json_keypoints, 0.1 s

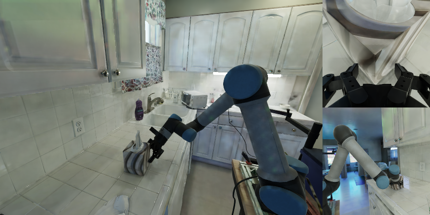R 643 -8 43, 47 53 -71, 75 -66 -1, 68. Camera 397 584 551, 26 -92 -30, -96 -28 2
{"arm": {"points": [586.9, -72.3, 128.0, 610.0, 20.9, 43.7, 675.6, -37.3, 42.9]}}

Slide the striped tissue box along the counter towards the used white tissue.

{"arm": {"points": [596.2, -50.4, 127.2, 617.0, 43.3, 42.9, 683.9, -13.3, 42.1]}}
